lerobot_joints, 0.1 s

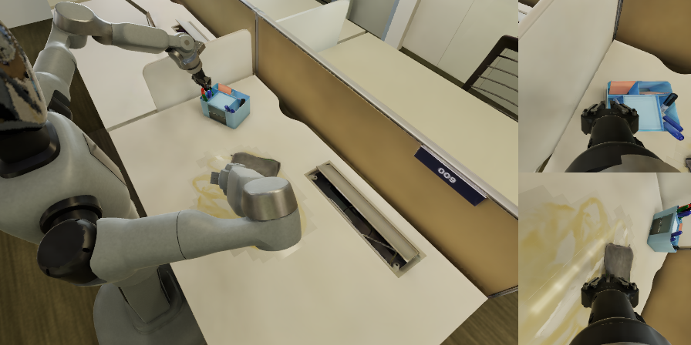R joints -148 -67 74 105 18 -23 -9, 478 15 30, 39 43 -82, 56 60 58, 9. L joints -40 -25 103 -75 -144 36 -36, 576 518 87, 32 12 -94, 42 -91 3, 15. Camera 165 -551 976, 32 49 -81, 84 -54 0
{"right_j1.pos": -148.2, "right_j2.pos": -66.7, "right_j3.pos": 74.3, "right_j4.pos": 105.2, "right_j5.pos": 17.8, "right_j6.pos": -23.0, "right_j7.pos": -8.5, "right_grip.pos": 9, "left_j1.pos": -40.0, "left_j2.pos": -25.1, "left_j3.pos": 103.3, "left_j4.pos": -75.5, "left_j5.pos": -144.2, "left_j6.pos": 36.2, "left_j7.pos": -36.4, "left_grip.pos": 14}

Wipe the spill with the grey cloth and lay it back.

{"right_j1.pos": -148.4, "right_j2.pos": -70.9, "right_j3.pos": 74.9, "right_j4.pos": 105.2, "right_j5.pos": 15.9, "right_j6.pos": -21.2, "right_j7.pos": -9.3, "right_grip.pos": 0, "left_j1.pos": -40.0, "left_j2.pos": -25.1, "left_j3.pos": 103.3, "left_j4.pos": -75.5, "left_j5.pos": -144.2, "left_j6.pos": 36.2, "left_j7.pos": -36.4, "left_grip.pos": 15}
